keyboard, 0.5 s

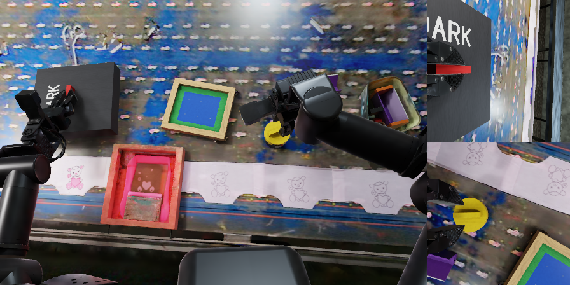R 128 885 316, 0 100 1, -31 -1 95, 35. L -555 893 449, -5 52 86, 100 0 6, 14. Camera 1015, -8 95 29, 100 8 0

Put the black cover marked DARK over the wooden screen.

L> d78 r22 s6 e3 x14
